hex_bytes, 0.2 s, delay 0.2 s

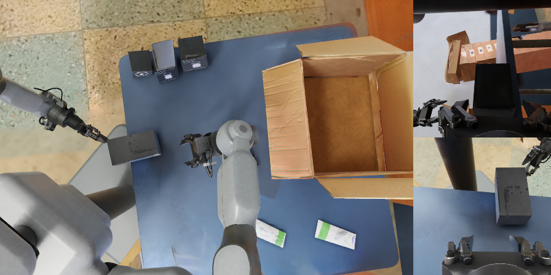R -67 1217 34, -48 87 -12, -24 0 97, 61. L -369 1405 82, 85 -1 -52, 2 100 2, 89. Camera 1438, 1 100 7, 100 -1 0

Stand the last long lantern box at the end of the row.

80080080080080080054F8017FD8B7800800800000
